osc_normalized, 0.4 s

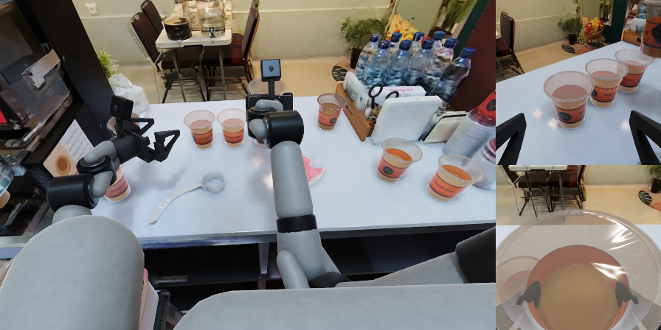R 631 5 180, 94 3 -35, 3 -100 0, 65. L 560 268 161, 81 -56 -15, -57 -82 0, 89. Base. Camera 65 60 530, 70 0 -72, -2 -100 -2

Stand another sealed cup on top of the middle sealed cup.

[-0.035, 0.349, -0.041, -0.012, 0.032, 0.181, -0.33, 0.000, 0.000, 0.000, 0.000, 0.000, 0.000, -0.99, 0.000, 0.000, 0.000]
